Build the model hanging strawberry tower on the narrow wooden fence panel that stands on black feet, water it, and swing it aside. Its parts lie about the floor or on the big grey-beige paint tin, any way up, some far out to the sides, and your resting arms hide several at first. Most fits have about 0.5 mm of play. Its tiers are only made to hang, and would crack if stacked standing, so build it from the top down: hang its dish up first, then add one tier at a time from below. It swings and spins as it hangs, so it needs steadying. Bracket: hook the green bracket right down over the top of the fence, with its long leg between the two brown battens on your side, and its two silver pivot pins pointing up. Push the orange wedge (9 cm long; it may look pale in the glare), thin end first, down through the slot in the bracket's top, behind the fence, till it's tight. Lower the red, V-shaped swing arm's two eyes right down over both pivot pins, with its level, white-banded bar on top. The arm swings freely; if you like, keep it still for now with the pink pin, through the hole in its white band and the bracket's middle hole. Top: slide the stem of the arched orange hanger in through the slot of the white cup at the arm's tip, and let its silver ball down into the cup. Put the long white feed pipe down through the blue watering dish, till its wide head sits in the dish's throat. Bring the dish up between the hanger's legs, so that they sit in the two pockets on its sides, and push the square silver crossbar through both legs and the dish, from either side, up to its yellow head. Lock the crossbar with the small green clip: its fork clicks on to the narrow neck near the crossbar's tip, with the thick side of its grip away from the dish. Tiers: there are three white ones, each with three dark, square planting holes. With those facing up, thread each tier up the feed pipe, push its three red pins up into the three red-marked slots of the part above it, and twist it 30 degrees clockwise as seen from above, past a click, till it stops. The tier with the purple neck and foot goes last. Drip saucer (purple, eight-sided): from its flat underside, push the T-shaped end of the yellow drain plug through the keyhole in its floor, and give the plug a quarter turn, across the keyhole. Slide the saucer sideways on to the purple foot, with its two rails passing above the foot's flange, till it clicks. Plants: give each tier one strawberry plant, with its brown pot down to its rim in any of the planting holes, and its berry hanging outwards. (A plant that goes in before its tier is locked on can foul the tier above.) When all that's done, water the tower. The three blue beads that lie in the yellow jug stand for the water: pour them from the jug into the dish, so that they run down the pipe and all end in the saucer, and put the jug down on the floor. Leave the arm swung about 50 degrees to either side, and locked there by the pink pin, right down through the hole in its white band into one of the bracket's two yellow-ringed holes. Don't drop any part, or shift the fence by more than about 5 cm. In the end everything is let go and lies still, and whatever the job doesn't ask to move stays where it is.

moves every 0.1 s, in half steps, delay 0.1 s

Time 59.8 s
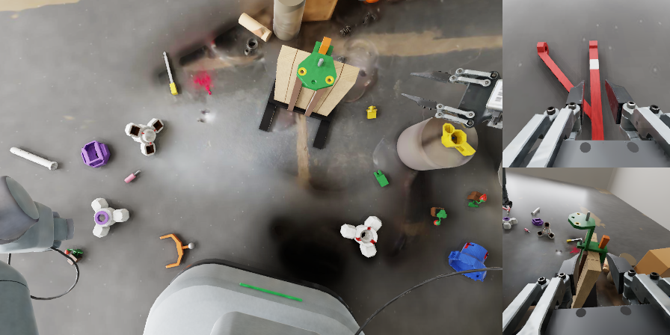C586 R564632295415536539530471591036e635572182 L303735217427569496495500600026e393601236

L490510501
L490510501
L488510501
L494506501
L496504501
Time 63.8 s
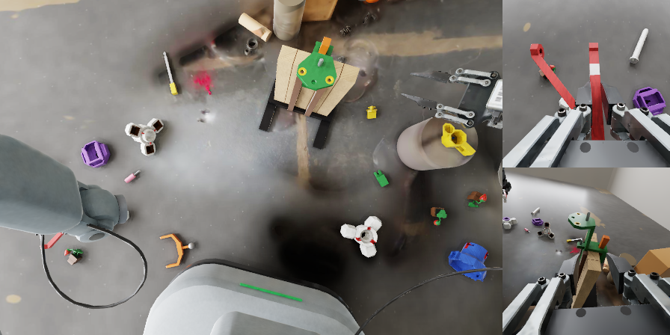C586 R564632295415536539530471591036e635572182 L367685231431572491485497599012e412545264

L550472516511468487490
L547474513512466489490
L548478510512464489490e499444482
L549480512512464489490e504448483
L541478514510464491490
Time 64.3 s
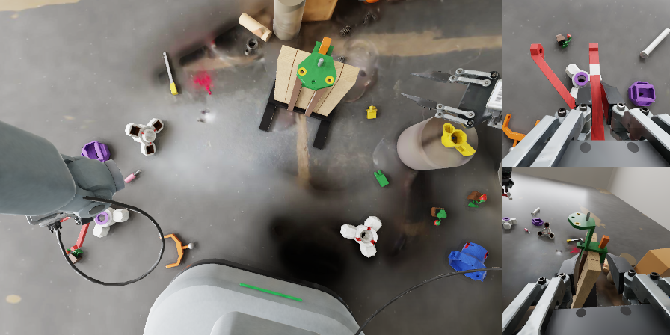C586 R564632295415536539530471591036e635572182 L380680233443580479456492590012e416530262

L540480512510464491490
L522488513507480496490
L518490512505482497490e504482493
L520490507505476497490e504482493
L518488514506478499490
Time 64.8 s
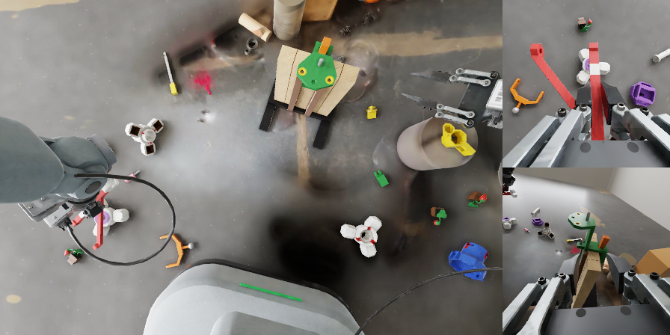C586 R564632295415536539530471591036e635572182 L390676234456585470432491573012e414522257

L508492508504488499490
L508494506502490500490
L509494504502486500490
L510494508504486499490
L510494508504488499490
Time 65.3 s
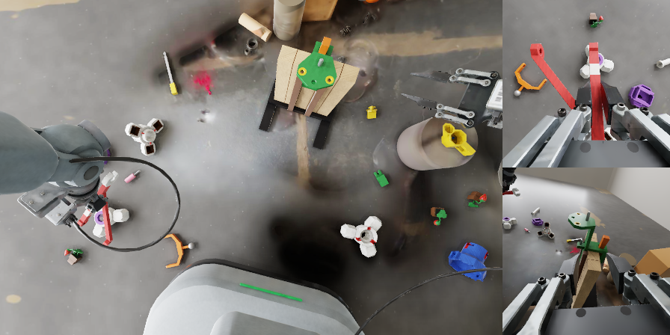C586 R564632295415536539530471591036e635572182 L393674235462586467423490563012e414519255

L510494506502488500490
L509496504502488500490
L503498505502494500490
L499498504
L497500503
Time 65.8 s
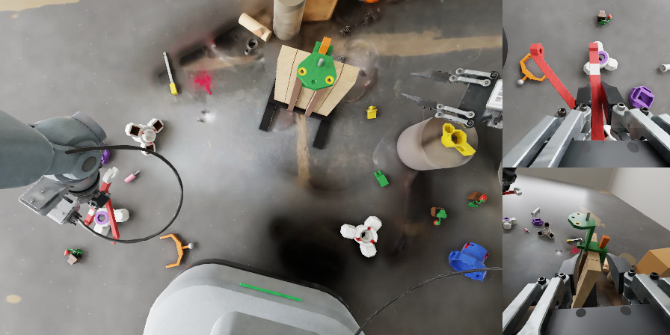C586 R564632295415536539530471591036e635572182 L396673236466587465418490556012e413517254

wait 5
L515492502501484498490
L530486505503466497490
L535484514506460499490
L535484516504462499490
L535484514502462500490
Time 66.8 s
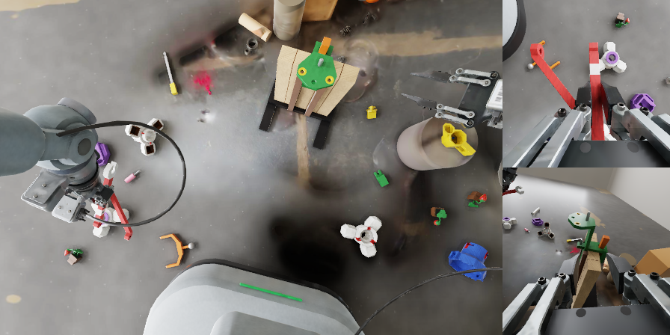C586 R564632295415536539530471591036e635572182 L403670237476588460407490535012e412515252

L533484514502462500490
L531484515502462500490
L530484513500462502490
L530484513499462502490
L530484513496464501490e483498490
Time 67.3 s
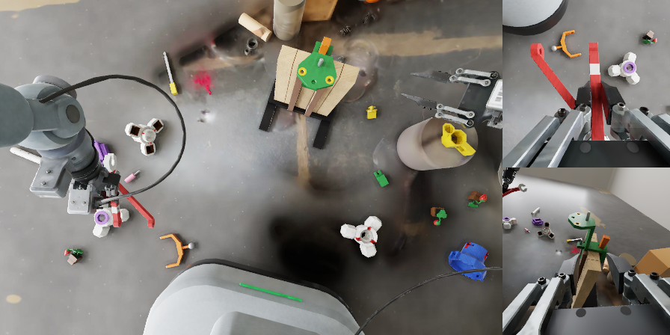C586 R564632295415536539530471591036e635572182 L412667239491589455400491503012e414512251

L528486511496464501490e472504487
L535488514496462501490
L533486514494462501490
L528486511494462501490e483502492
L525486510492462502490e470506487
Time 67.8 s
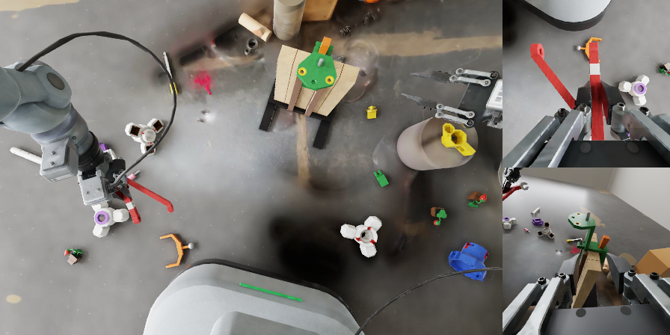C586 R564632295415536539530471591036e635572182 L421663241507586450406490469012e414512251

L534486512492462500490
L533486514490464501490
L527488508488464501490e478510495
L532490510490464501490
L530488513488464501490
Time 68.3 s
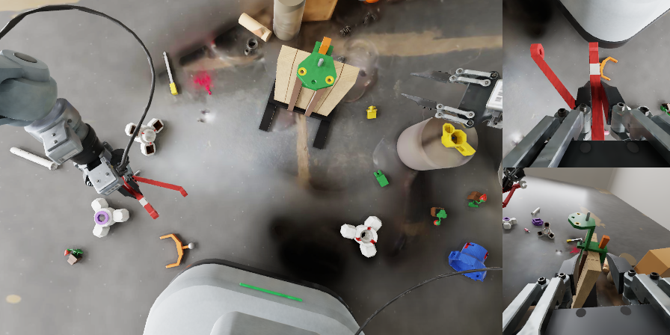C586 R564632295415536539530471591036e635572182 L430659243525581447422485439012e408514249

L527488508486464502490e471514491
L525488508485466500490e452520481
L534486512486464495490
L533488516487464497490
L529490509483466498490e453524477
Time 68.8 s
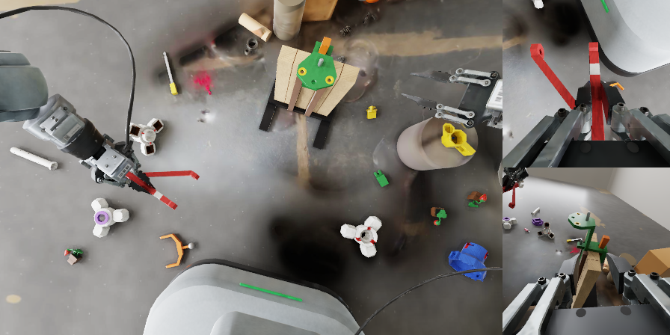C586 R564632295415536539530471591036e635572182 L440655246545573450448475418012e402517248

L528490505481466499490e436532467
L536486513482464494490
L537484515484466494490
L529488509484470496490e445532464
L524492504484474496490e437538454
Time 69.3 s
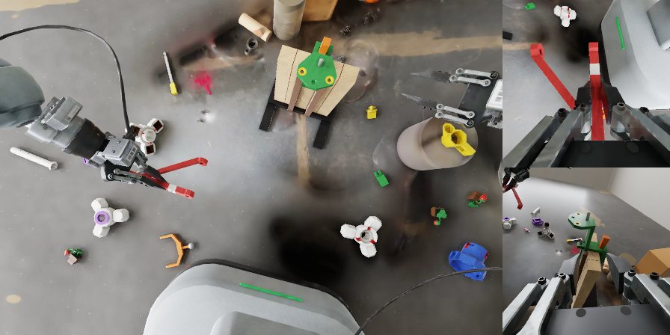C586 R564632295415536539530471591036e635572182 L448652248562564455475462411012e393523243

L525490508488478495490
L515492509495490497490
L509494504496492499490e468524471
L514494505493488498490e457532461
L518490506492486494490
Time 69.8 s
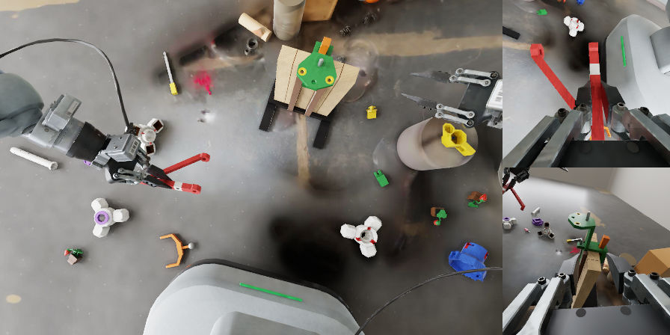C586 R564632295415536539530471591036e635572182 L451651249570559460487455412012e383530235

L518490506493488496490
L515494502491488498490e475526473
L510496499495492497490e477524475
L508494500
L504496501
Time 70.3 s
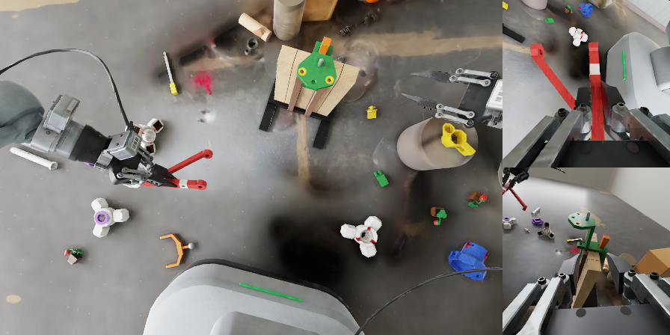C586 R564632295415536539530471591036e635572182 L454650250575555463494450414012e377536229

hold
hold
L517492504491486496490
L531488509482474492490
L533488506477470491490
L533488506477468491490e462546450
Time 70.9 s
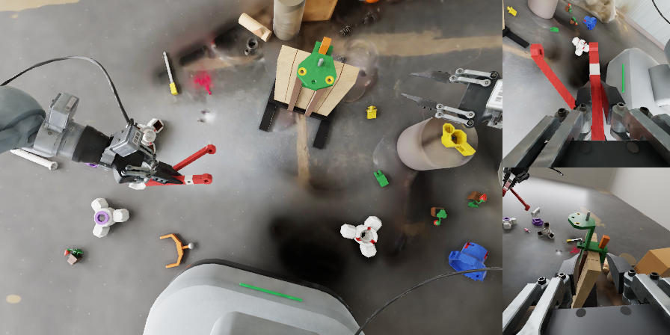C586 R564632295415536539530471591036e635572182 L458648252582549469503443418012e375538227

L534488506479468489490e457554439
L539482509480468487490
L540482510480470487490
L539484507478472487490
L536486505476472488490e476548448
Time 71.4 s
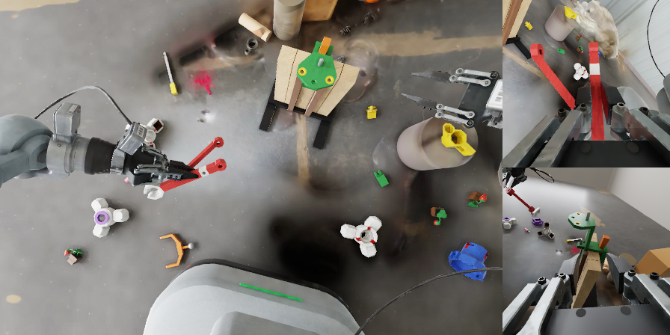C586 R564632295415536539530471591036e635572182 L467645255592536487518428433012e368548216

L537486507478470487490e477550444
L540482512479470483490
L541482508479472483490
L540480512479470483490e494526470
L541484506478474485490e492550446
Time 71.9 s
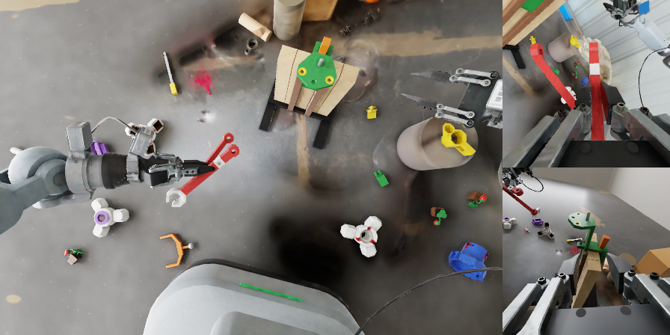C586 R564632295415536539530471591036e635572182 L476642259597523507524414455012e364561203

L543484506477474481490
L545478513480472480490
L545478515480474480490e509584421
L547480513480474478490e518596409
L546476519480472478490
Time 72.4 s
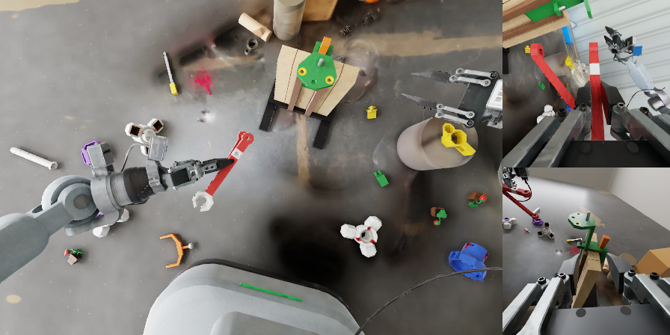C586 R564632295415536539530471591036e635572182 L484640262596513526519405477012e364575189

L550474518480474478490
L554474517482474478490e551600417
L557476521481474476490e569616406
L559470528489484482490
L562470534496494493490
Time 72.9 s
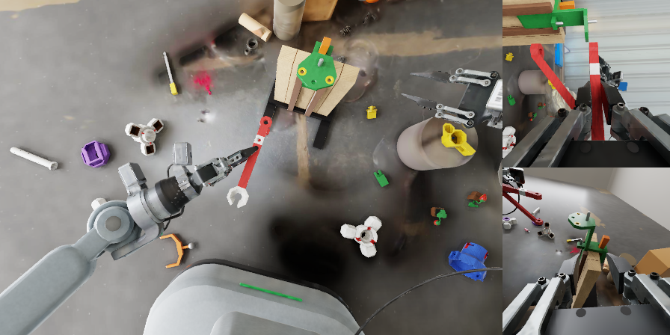C586 R564632295415536539530471591036e635572182 L497636268587502549503400500012e376601168

L562474540e566588493
L561474538e581596487
L554476548
L551480553
L531490531e561554503
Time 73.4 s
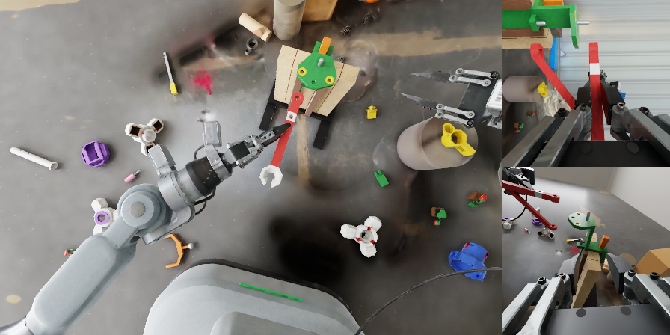C586 R564632295415536539530471591036e635572182 L512631278586502551501400501012e391620169

L524492529e568552493
L520496538
L523492540
L516496521e541528506
L511498518e545526499
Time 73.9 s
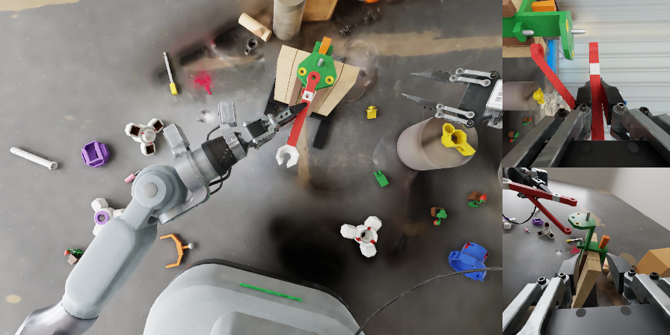C586 R564632295415536539530471591036e635572182 L518630286586501551501400500012e402630173

L508498523
L506498525
L508500516
L507500513e524514506
L507500513e526514504
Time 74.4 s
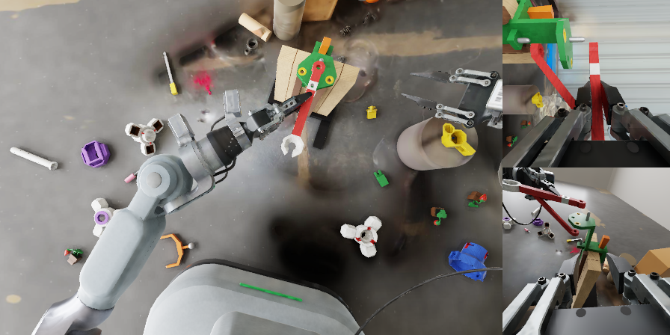C586 R564632295415536539530471591036e635572182 L520629291586501551501400500012e408634174

L506498517
L506498515
L504498507
hold
hold
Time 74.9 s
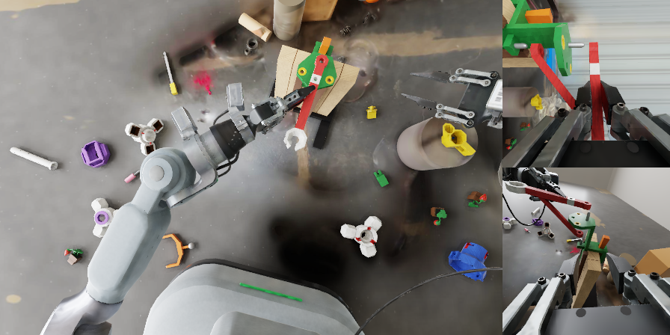C586 R564632295415536539530471591036e635572182 L522629293586501551501400500012e412636176

hold
L503502505
L505504511
L505506513502500500490
L505506513
L504504507e515506500
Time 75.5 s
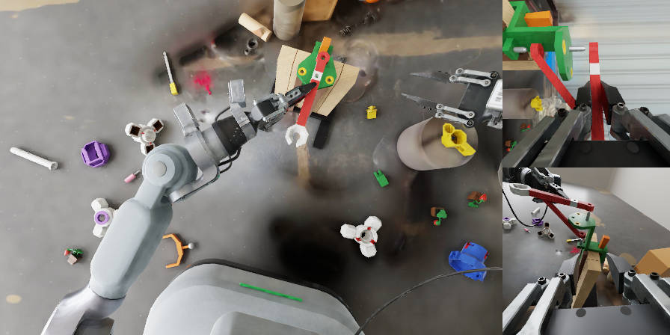C586 R564632295415536539530471591036e635572182 L522630295586501551501400500012e413637178

Le511504495
hold
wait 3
L498504500
L498506500
L498510500
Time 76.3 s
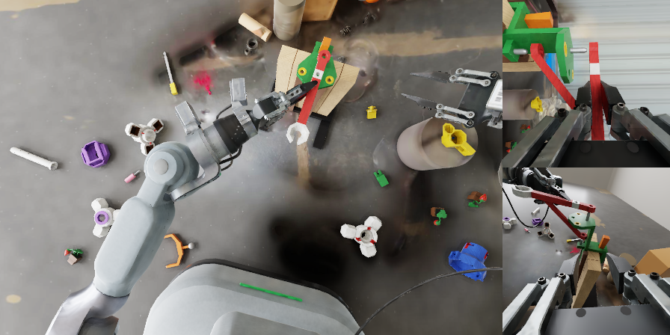C586 R564632295415536539530471591036e635572182 L523630296586500551501400500012e415638178

L500514500
L500514500
L501514498
L502518500498498500490
L502516500
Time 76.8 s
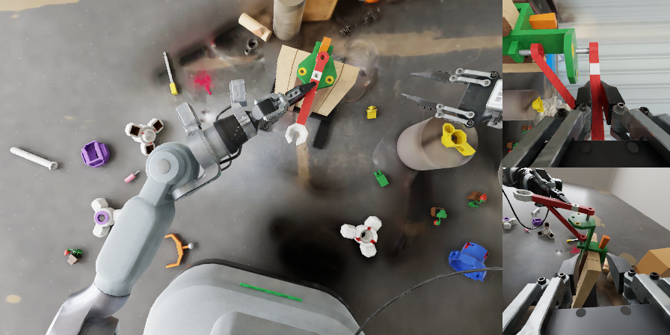C586 R564632295415536539530471591036e635572182 L522632296586500551500400499012e415638178

L500514500
L500514500
L500514500
L500514500
L500514500
L500512500
L500512500
L500512500
L500512500
L500512500
L500512500
L500512500
L500508500
L502502500
L502498500497500503490
L500492500
L500494500
